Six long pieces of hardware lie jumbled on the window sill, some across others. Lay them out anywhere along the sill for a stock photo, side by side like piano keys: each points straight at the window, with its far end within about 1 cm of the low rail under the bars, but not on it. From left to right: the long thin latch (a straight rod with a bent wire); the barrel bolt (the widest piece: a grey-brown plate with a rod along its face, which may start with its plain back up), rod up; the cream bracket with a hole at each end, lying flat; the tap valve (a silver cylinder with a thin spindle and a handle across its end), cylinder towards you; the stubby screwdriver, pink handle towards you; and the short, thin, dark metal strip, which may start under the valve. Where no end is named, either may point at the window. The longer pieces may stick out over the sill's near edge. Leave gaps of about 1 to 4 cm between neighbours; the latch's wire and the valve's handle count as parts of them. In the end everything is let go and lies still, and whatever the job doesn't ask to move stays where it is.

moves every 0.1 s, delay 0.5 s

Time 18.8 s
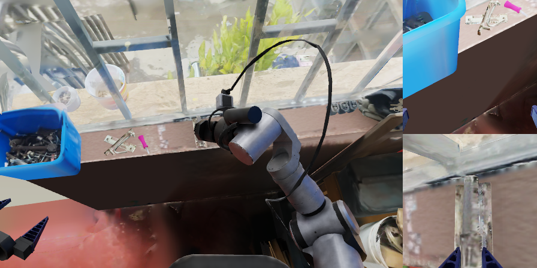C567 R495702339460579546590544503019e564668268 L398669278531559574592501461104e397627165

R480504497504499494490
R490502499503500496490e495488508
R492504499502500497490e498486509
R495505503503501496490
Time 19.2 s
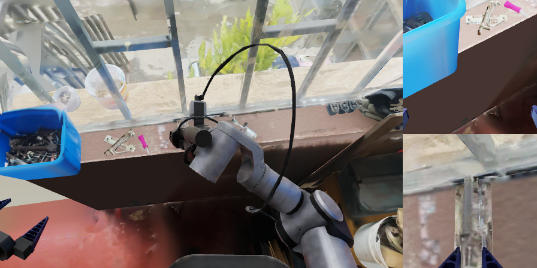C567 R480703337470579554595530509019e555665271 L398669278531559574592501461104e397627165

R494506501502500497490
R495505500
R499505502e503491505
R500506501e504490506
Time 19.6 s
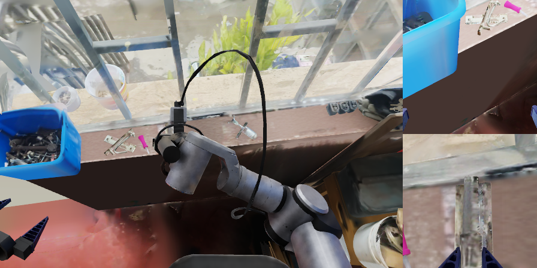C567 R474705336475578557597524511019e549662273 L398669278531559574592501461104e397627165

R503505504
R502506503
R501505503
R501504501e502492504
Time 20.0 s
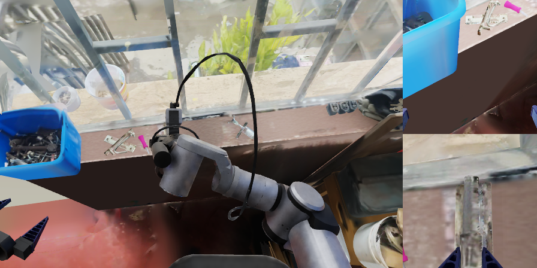C567 R471707335475578558597522511019e547661274 L398669278531559574592501461104e397627165

R500502500e502492505
R503500502
R502500501
R502500502
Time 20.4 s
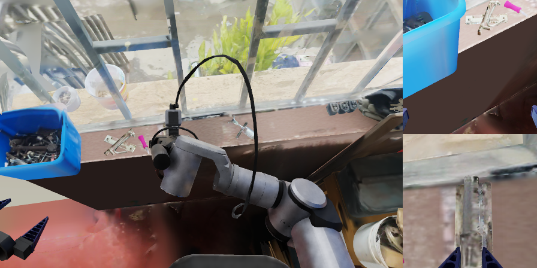C567 R472709337476577559597521511019e548659275 L398669278531559574592501461104e397627165

R502500502
R502500501
hold
hold
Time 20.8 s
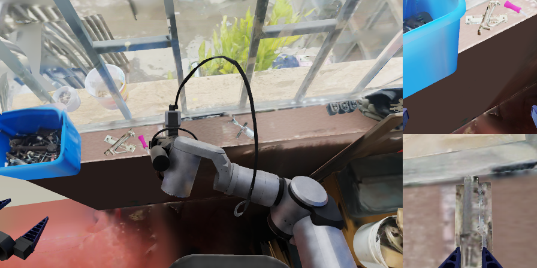C567 R472710336476578559597521511019e549657276 L398669278531559574592501461104e397627165

hold
hold
R500500500500500500524
R500500500500500500524
R500500500500500500518
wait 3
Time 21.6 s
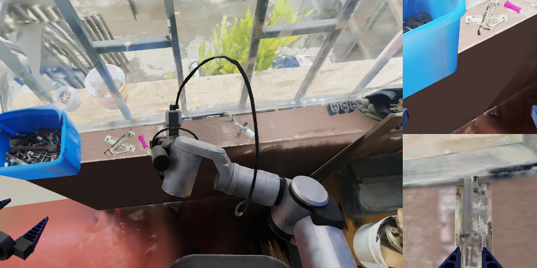C567 R472710337476577559597521511023e549657276 L398669278531559574592501461104e397627165

hold
R502493495
R505485489
R505486490500499500500
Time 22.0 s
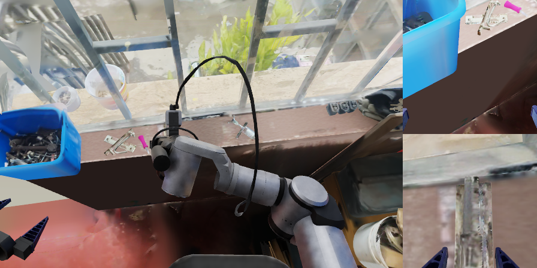C567 R472710337476577559597521511041e550657276 L398669278531559574592501461104e397627165

R506490494500498499500
R517493498500494498500e522491505
R526493500500490497500e534490504
R533495503501488496500
R532497502501487497500
R528498503500490498500
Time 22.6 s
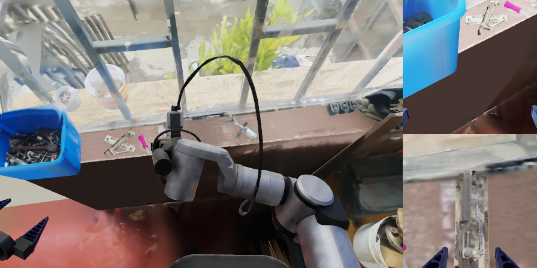C567 R475705333477578558597520512041e554656277 L398669278531559574592501461104e397627165

R527498503500490498500
R531497504501488498500
R529498504501490498500
R528498504501490498500
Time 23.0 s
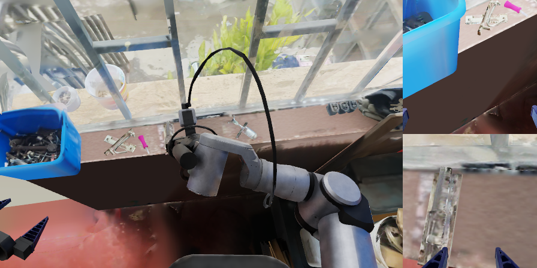C567 R488703334471579554595515529041e567653277 L398669278531559574592501461104e397627165

R531497503501488498500
R530498504501491498500
R528498504501490498500
R531498504502488498500
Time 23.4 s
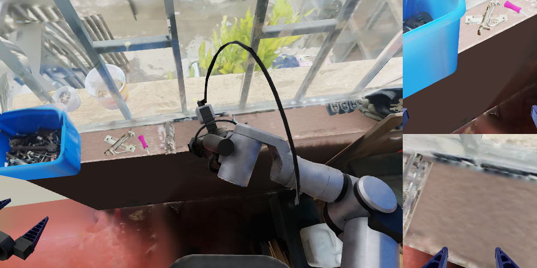C567 R500702335466580550589511544041e580650274 L398669278531559574592501461104e397627165

R531498506502491499500
R530499504502491499500
R531498505502490499500
R529499505502491499500
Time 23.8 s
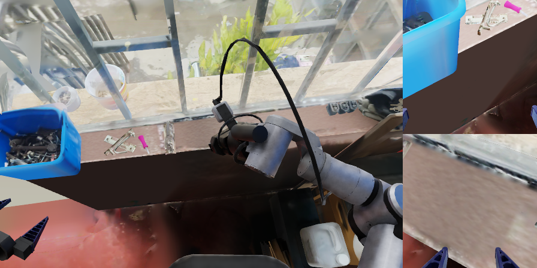C567 R511702336460580544580507560041e591646270 L398669278531559574592501461104e397627165

R517499504501496500500e506502493
R514499503501497500500e504503495
R513499502501495500500
R515500503501496500500
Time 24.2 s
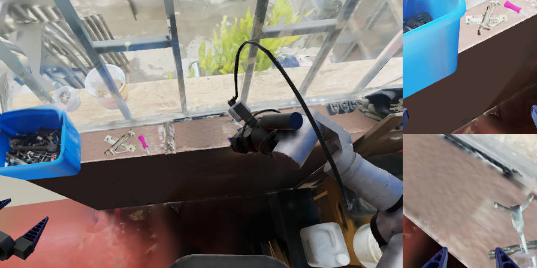C567 R524701337455580540569503572041e599643265 L398669278531559574592501461104e397627165

R512499503501497500500
R510500502500497500500
R508500502
R508500502501499500500
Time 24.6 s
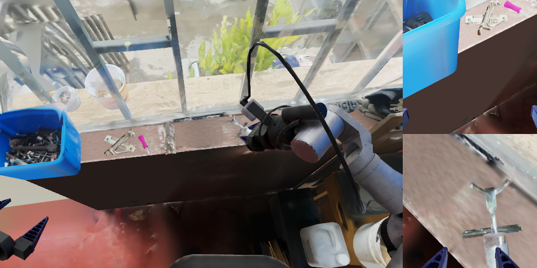C567 R531700338452579537563501578041e602643262 L398669278531559574592501461104e397627165

R506500501501498500500
R506500501
R507499501500498500500
R505500501
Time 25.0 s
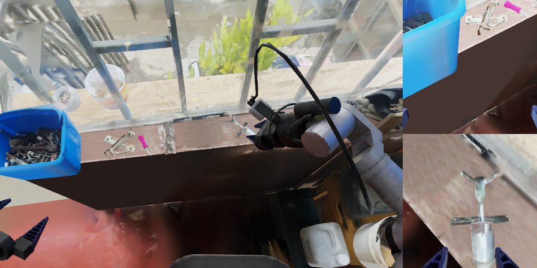C567 R535700339450579536559501580041e604642261 L398669278531559574592501461104e397627165

R503500501
hold
hold
hold
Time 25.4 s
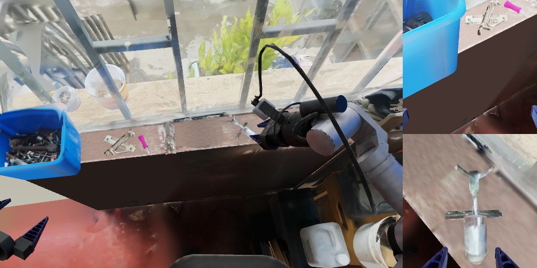C567 R537700339449579535556500583041e605642261 L398669278531559574592501461104e397627165

R496508503
R492514506
R488516505
R490512505
R492509504
R493507504
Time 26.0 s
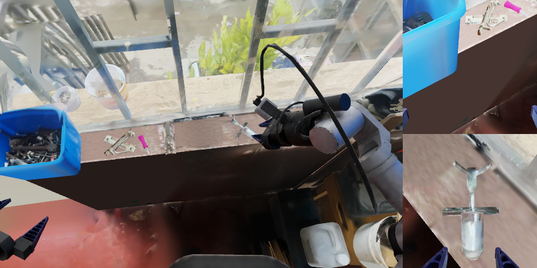C567 R538701340450579535557499582041e604643261 L398669278531559574592501461104e397627165

R495504502
R496503502
R495504502
R494505502
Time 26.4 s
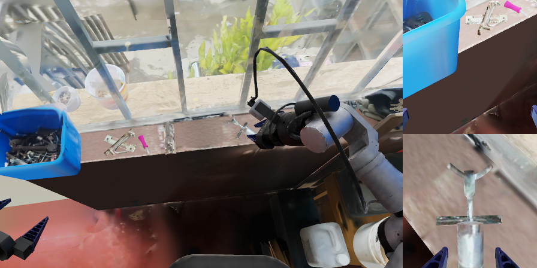C567 R535706342450579535557500582041e601645263 L398669278531559574592501461104e397627165

R494505502
R495505502
R496503501
R497502501
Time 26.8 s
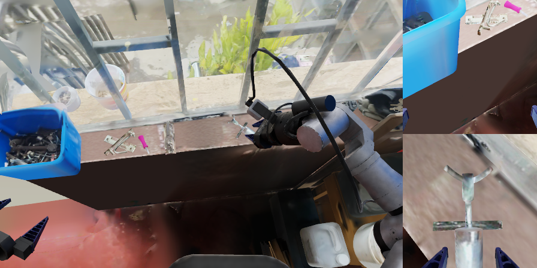C567 R534708343450579535557500582041e600646263 L398669278531559574592501461104e397627165

R497501501
R497500500
R497500500
R497500500
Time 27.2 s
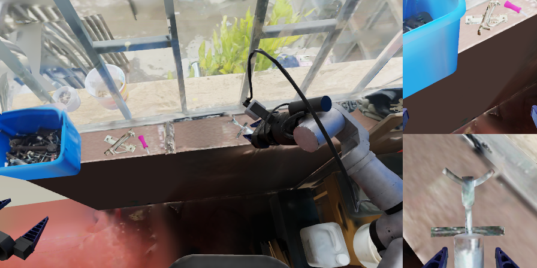C567 R533709344450579535557500582041e599647264 L398669278531559574592501461104e397627165

R497500500
hold
hold
hold
hold
